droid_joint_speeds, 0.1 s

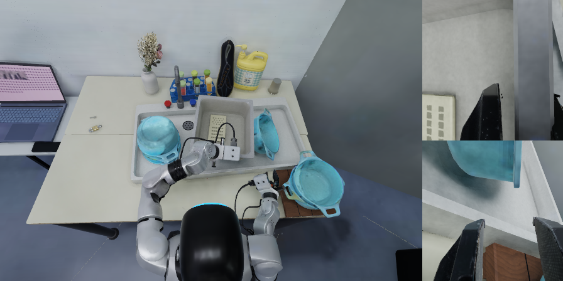R joints 11 -8 -8 -43 -38 37 21, 280 -267 101, 92 -28 -26, -3 -75 66, 27. L joints -84 21 -53 7 -8 51 -52, 347 -90 146, 31 -57 -76, -89 11 -44, 15. Camera -21 27 868, 51 -7 -86, -4 -100 5

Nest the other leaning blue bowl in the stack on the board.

[-0.18, -0.03, 0.02, 0.16, -0.04, 0.06, 0.00, 0.66, 0.00, 0.00, 0.00, 0.00, 0.00, 0.00, 0.00, 1.00]
